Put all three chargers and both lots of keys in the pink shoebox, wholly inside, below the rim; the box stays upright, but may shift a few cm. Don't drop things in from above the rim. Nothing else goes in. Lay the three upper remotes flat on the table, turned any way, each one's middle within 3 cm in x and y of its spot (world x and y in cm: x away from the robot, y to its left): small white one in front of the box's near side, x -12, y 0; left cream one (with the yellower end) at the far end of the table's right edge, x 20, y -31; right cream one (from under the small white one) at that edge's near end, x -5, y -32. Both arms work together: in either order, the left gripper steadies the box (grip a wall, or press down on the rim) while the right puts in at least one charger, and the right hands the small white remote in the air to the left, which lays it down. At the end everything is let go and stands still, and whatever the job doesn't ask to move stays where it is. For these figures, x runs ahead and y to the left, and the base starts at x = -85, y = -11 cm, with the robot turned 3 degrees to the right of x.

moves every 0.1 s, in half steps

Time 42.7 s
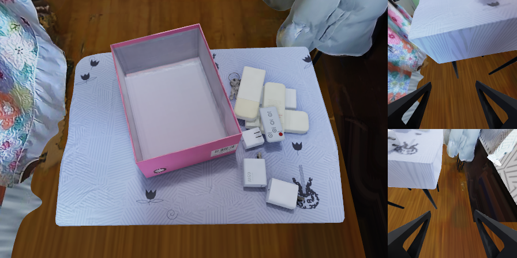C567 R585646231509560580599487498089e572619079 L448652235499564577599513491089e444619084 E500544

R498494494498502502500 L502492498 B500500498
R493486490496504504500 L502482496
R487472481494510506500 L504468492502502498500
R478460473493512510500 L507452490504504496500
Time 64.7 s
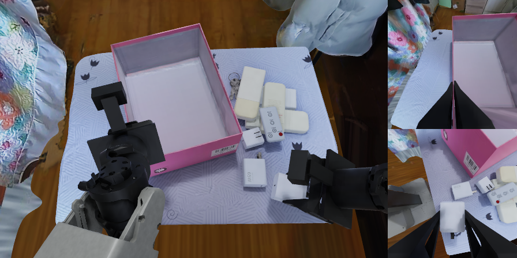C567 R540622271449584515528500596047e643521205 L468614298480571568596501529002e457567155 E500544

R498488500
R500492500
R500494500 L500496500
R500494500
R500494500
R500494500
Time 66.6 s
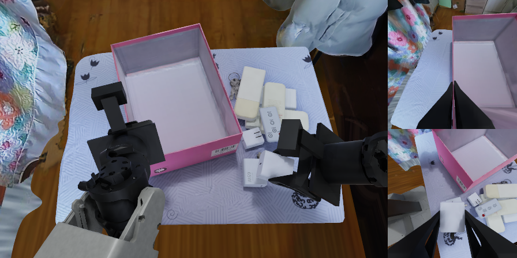C567 R531612279442580516528501596047e640523209 L468614298480571568596500529002e457567155 E500544

R449452540504498511490
R449454540505498509490
R449458540503498509490
R447462542501500506490
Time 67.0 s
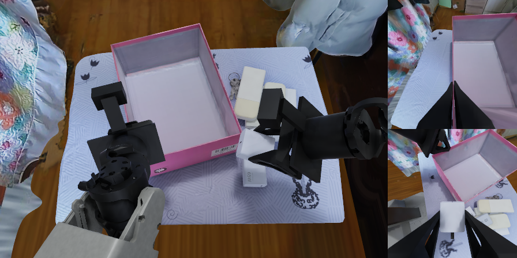C567 R523605285438576517527501596047e637525213 L468614298480571568596500529002e457567155 E500544

R446470546501500504490
R444478546501498504490
R442486547
R442492547e445532530
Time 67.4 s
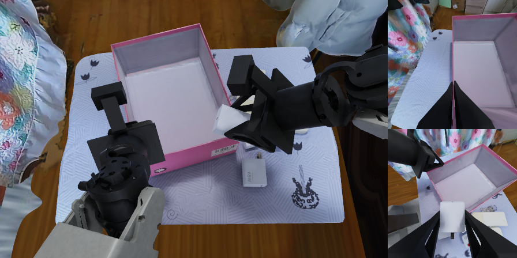C567 R512600296436575517526501596047e628531220 L468614298480571568596500529002e457567155 E500544

R439496549e440532531
R436500542
R442506545500498498490
R446512544501498496490
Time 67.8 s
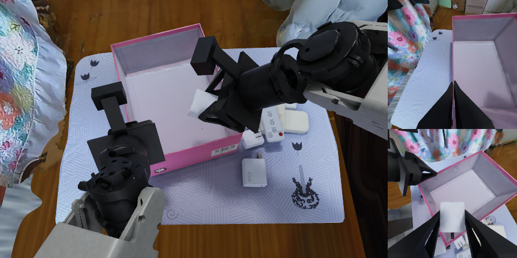C567 R502602304436575517526501596047e616536226 L468614298480571568596500529002e457567155 E500544

R451524543501498492490
R452534537499498492490
R450540534498498489490
R452540537498498489490
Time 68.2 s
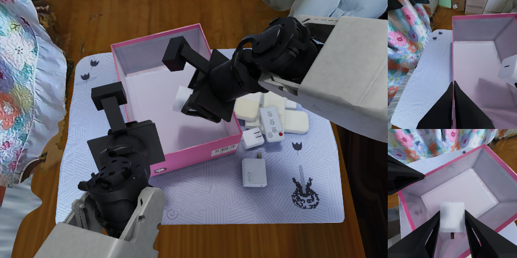C567 R494611311442580515525501597047e604540233 L468614298480571568596500529002e457567155 E500544

R452536537498498489490
R452536537500500490490
R452536537500500490490
R452540535498498489490
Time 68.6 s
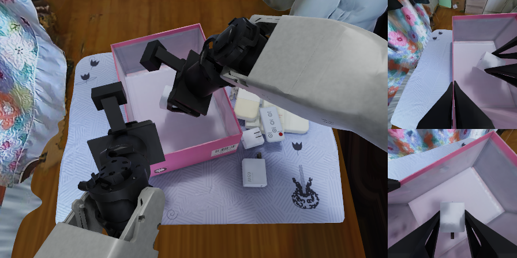C567 R486621317448584513525501597047e591541239 L468614298480571568596500529002e457567155 E500544

R468520523499498494490
R473516518501498496490
R477524517501498496490
R486528522
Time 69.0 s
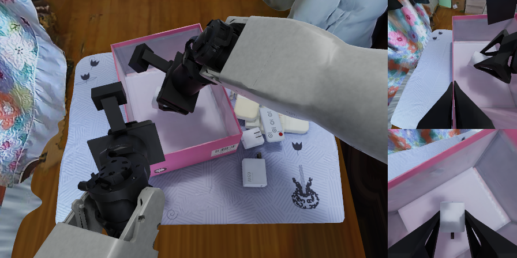C567 R482626320450586512525501597047e582542243 L468614298480571568596500529002e457567155 E500544

R484522514501500496490
R483518505
R483514503
R489512504
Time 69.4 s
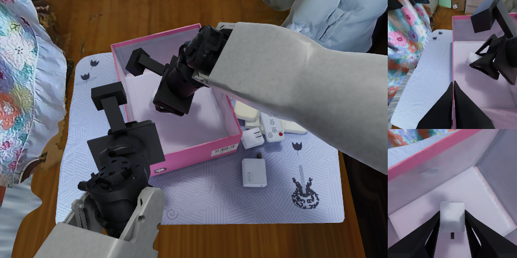C567 R479631322452587512525500597047e576542243 L468614298480571568596500529002e457567155 E500544

R495506505
R497506504
R497508504
R496510501500498498490
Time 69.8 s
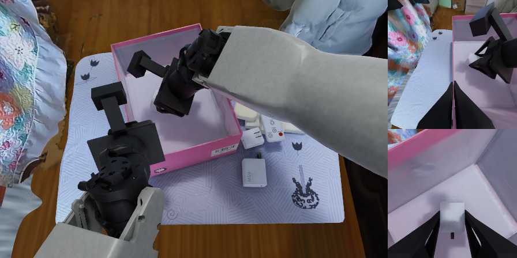C567 R480633322452587512525500597047e574543244 L468614298480571568596500529002e457567155 E500544

R496508501
R494504501
R496498501500498500514
R498496502500498500511
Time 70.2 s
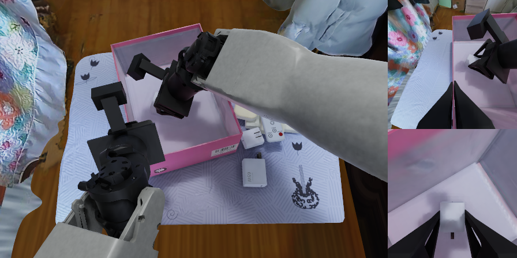C567 R479634322452587511525501597051e573543244 L468614298480571568596500529002e457567155 E500544

R498496502500500500509
Re495502495
hold
hold
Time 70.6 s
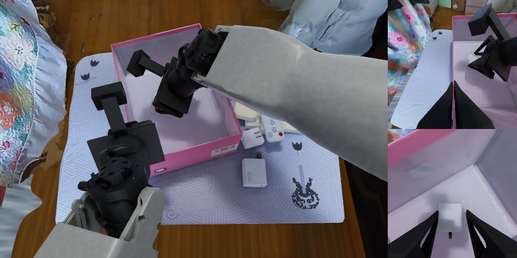C567 R479633323452587512525500597056e573543243 L468614298480571568596500529002e457567155 E500544

R499502496
R499502496
hold
hold
hold
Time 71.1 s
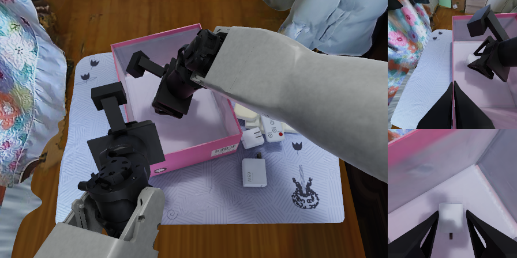C567 R479634323452587512525500597056e573543243 L468614298480571568596500529002e457567155 E500544

hold
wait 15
R500490500 L502496500500500500540
R500482500 L502496500500500500540
R505468497502502500500 L502490498500500498532
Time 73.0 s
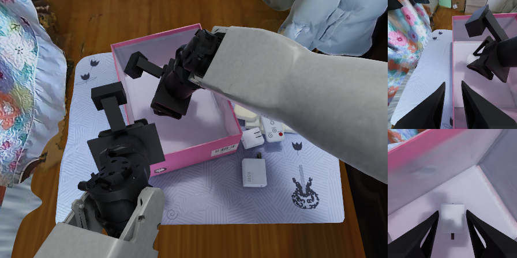C567 R478632322452587511524501597056e574543243 L468614298480571568596500529036e457567154 E500544

R507456495502506502500 L503484496500500498512
R524454490503514505500 L502472488
R535452483503520507500 L503464480
R546458465503526509500 L495464467502504500500
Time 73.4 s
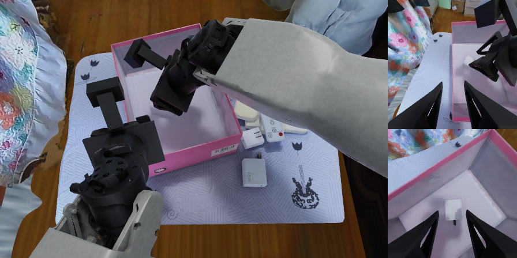C567 R480623321451585518533499595056e581544240 L469609296480570568596500528043e457567153 E500544

R550466455503530509500 L488466460506506501500
R551470447501532508500 L472478447508508503526
R549472445501532508500 L465490440510510502526
R547470445503534509513 L458498436510512504514
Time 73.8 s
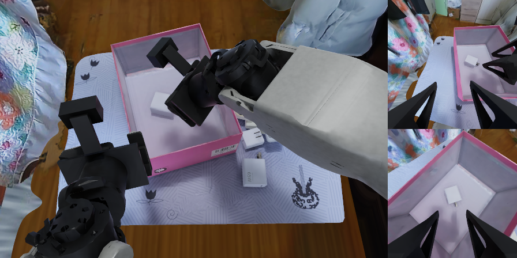C567 R490616315452582532554498584056e593550224 L465603288484566574597498523066e449565142 E500544

R547464447505534509513 L454502434510512504500
R550464443505536509508e538522401 L452498435512512504500
R554464442503538509500e535518398 L452498435514512504500
R557472438501538506500e527516397 L454500434512512504500
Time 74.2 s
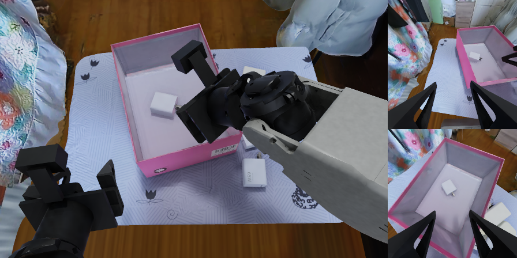C567 R499609308457578546572498569068e599555207 L457603277490558581599497514067e434560128 E500544

R556478440501538504500e517516397 L454500434512512504500
R555488438500536502500 L456498434512514504500
R553496438496536501500 L458500434512514504500
R551500437495536503500 L463500443510510504500
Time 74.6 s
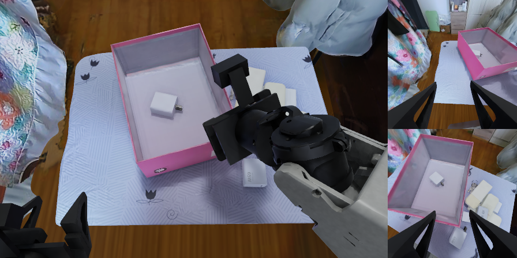C567 R512606299472577557588497548068e601558189 L448602265497550586600498505067e420551115 E500544

R545502436495534503500e500502415 L469500452508508503500
R544510440494534501500e499498429 L481498467504506503500
R544512452494532501500 L487496478502504502500
R542524464492534501500 L493494491
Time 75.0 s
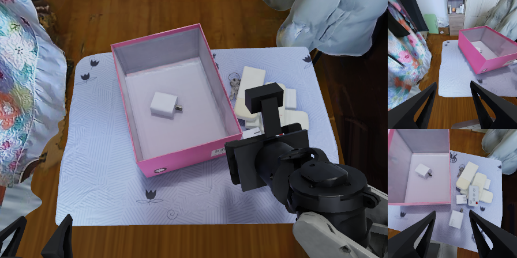C567 R524608289488579560598498522068e598560172 L443603257500547588600499501067e414545109 E500544

R530536464488534502500 L498494498
R513544470486528502500 L500494500
R505544479488520502500 L500496500
R506536489492514501500 L500496500
